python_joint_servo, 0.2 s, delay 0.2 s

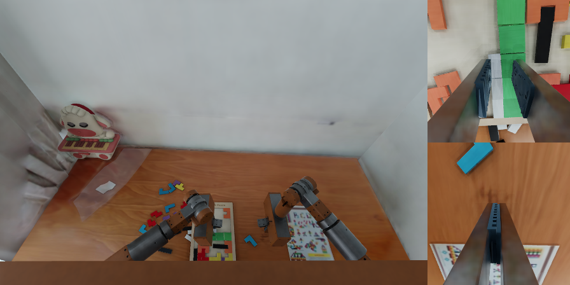R joints 116 -75 -125 -88 28 100 -56, 325 -212 57, 1 3 -100, 100 0 1, 0. L joints -94 -104 144 -83 -3 88 39, 330 9 40, -1 -20 -98, -100 7 0, 20. Torso joints 294. Base. Camera 58 -1 885, 66 0 -75, 0 -100 0
right.servo_j([2.030, -1.317, -2.188, -1.531, 0.489, 1.742, -0.972])
right.gripper.move(0.000)
left.servo_j([-1.649, -1.816, 2.506, -1.445, -0.044, 1.534, 0.689])
left.gripper.move(0.020)
torso.move(0.294)
base.move(0.000, 0.000, 0.000)

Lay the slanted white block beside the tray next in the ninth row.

left.servo_j([-1.678, -1.668, 2.612, -1.556, -0.064, 1.679, 0.981])
left.gripper.move(0.030)
